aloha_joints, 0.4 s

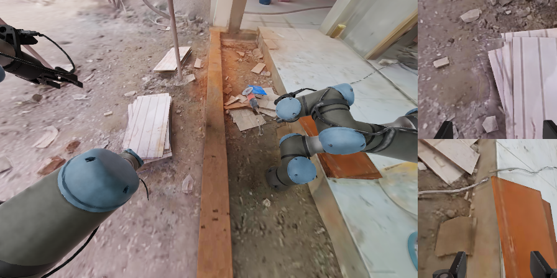R joints -17 -47 -131 -133 56 81, 283 -526 129, 40 -69 -61, -8 -69 72, 66. L joints -45 -55 -110 -86 72 40, 375 536 274, 45 -2 -89, 1 -100 2, 87. Camera -111 -5 617, 49 -7 -87, -8 -100 4
[-0.793, -0.958, -1.924, -1.502, 1.261, 0.697, 1.00, -0.298, -0.822, -2.287, -2.316, 0.975, 1.409, 0.75]

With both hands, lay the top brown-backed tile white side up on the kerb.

[-0.793, -0.958, -1.924, -1.502, 1.261, 0.697, 1.00, -0.502, -0.884, -2.400, -2.371, 0.921, 1.272, 0.76]
